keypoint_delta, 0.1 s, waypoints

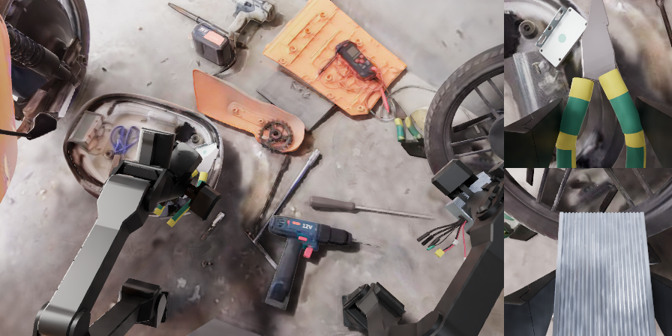R 441 670 174, 41 84 36, 66 0 -75, 60. L -136 724 234, 27 89 38, 81 0 -58, 55. Camera 853, -1 94 34, 100 1 0

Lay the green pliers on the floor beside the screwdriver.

R500500500528500469474500530 L498492508473500517543500475
